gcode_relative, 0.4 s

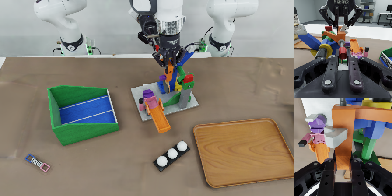R 404 78 206, 24 9 -97, -30 95 1, 23. L 263 32 200, 95 26 -17, 26 -97 0, 18. Camera 1030 -45 896, -58 3 -82, 2 100 2

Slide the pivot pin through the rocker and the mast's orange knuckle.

T1 G91 G1 X0.0 Y0.0 Z0.0 A0.0 B0.0 C0.0 S0.0
T2 G91 G1 X5.6 Y2.0 Z-0.1 A0.0 B0.0 C0.0 S0.0
